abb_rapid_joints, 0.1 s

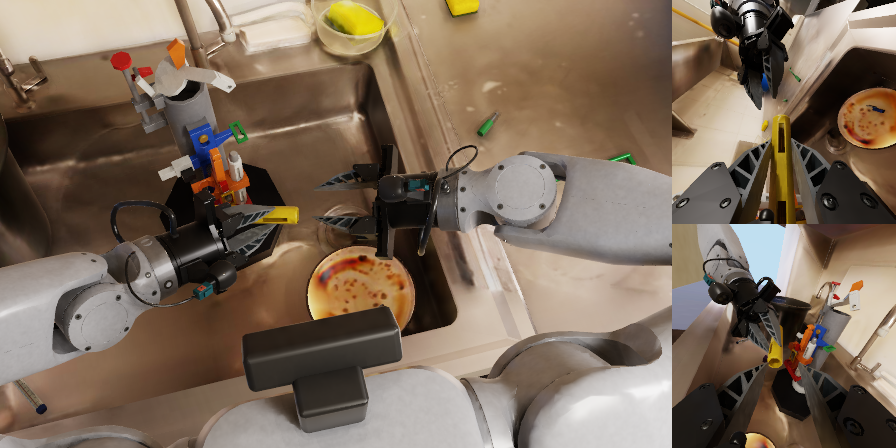R joints 38 -14 -66 -128 59 -16 15, 337 -49 327, 33 90 -29, 93 -27 23, 35. L joints -35 -27 69 -131 -8 -9 18, 347 24 302, 41 -86 -31, -48 8 -87, 22. Camera -71 19 1115, 43 -9 -90, -21 -98 0
T_ROB_R: MoveAbsJ [38.0,-14.0,-66.1,-128.0,59.4,-16.3,14.9], vmax, fine, tool0;
T_ROB_R: g_MoveTo 34.6;
T_ROB_L: MoveAbsJ [-35.0,-26.8,69.0,-131.2,-8.1,-8.7,17.7], vmax, fine, tool0;
T_ROB_L: g_MoveTo 21.8;

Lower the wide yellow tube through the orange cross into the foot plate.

T_ROB_R: MoveAbsJ [37.0,-15.4,-66.0,-128.2,58.4,-17.1,13.7], vmax, fine, tool0;
T_ROB_L: g_MoveTo 0.0;
